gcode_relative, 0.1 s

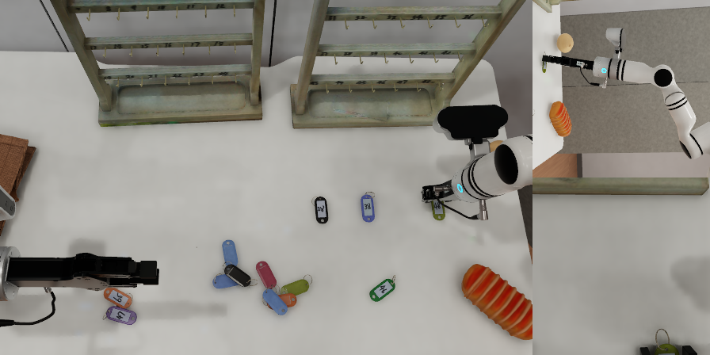R 438 -347 21, 19 -4 -98, 3 -100 4, 31. L 255 107 308, 0 -99 -10, 0 -10 99, 36. Camera 151 3 866, 36 -5 -93, -2 -100 4

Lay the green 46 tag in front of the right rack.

T1 G91 G1 X0.4 Y0.0 Z11.4 A0.0 B0.0 C0.0 S30.4
T2 G91 G1 X0.0 Y0.0 Z0.0 A0.0 B0.0 C0.0 S36.2
